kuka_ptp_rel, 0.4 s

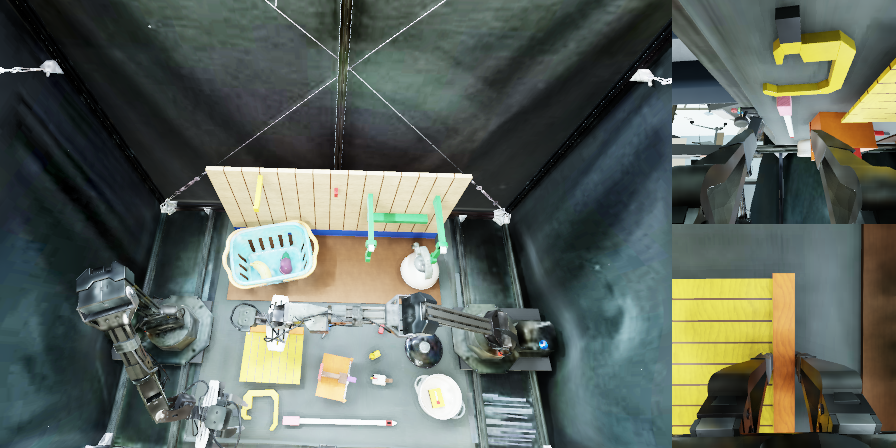R joints -1 54 -51 0 67 1, 3 176 50, 1 33 -94, 100 -2 0, 20. L joints -70 -7 51 -111 -47 64, -230 230 91, -7 -74 -66, 100 -9 0, 44. Camera -216 12 1228, 44 -1 -90, 2 -100 2

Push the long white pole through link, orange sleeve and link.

R: PTP_REL {A1 0.00, A2 0.20, A3 -0.14, A4 0.00, A5 0.16, A6 0.00}
R: GRIP(0.0)
L: GRIP(44.3)
